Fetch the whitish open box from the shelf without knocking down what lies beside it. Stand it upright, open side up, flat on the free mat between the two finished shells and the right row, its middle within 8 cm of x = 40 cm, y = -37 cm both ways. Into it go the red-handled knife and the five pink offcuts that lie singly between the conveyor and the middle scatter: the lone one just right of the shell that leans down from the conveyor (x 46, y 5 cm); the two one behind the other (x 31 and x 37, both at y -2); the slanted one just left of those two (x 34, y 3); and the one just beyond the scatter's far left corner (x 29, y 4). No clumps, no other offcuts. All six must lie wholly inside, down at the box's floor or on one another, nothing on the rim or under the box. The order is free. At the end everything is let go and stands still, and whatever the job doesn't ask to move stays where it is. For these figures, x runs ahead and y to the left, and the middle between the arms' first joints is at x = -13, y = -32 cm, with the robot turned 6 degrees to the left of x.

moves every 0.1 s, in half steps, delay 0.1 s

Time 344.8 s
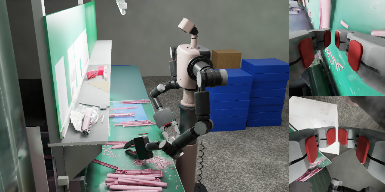C520 R558757694540565435587452505009e559682804 L469757668446549568524587457022e576675591

L503498506500514500500
L505500509500514500500
L507498511500514500500
L509498511500514502500
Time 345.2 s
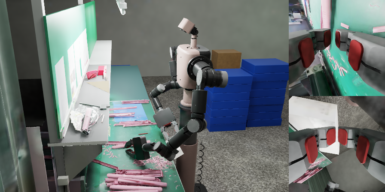C520 R558757694540565435587452505009e559682804 L470757670455549574518587454022e566672590

L511500511500514500500
L509500509500512500500
L511500509500510500500
L517500512500512500500
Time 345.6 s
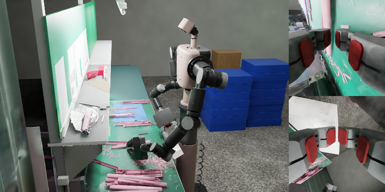C520 R558757694540565435587452505009e559682804 L473757673463549579512587452022e558669592

L523500512500514500500
L511498507500508500500
L515498508500506500500
L523500510500506500500
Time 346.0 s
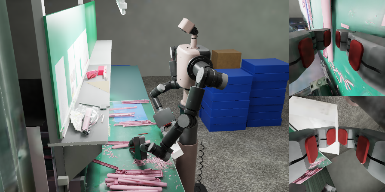C520 R558757694540565435587452505009e559682804 L477757675470549582508587451023e554667594

L525500510500506500500
L518500506
L518502506500506500500
L525502508500508500500
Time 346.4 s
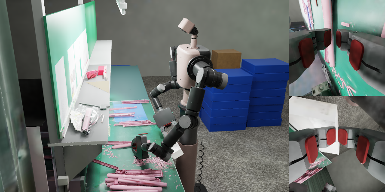C520 R558757694540565435587452505009e559682804 L481756677473548583506587451022e556668593

L525500508500506500500
L518500506
L516500504500502498500
L524500506500504500500
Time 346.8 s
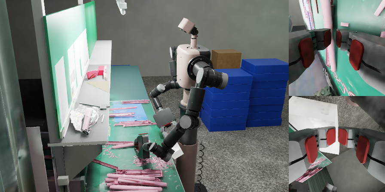C520 R558757694540565435587452505009e559682804 L486756679476548584504587451023e557668592

L527502507500506500500
L518502506
L516500504
L526500504500504500500
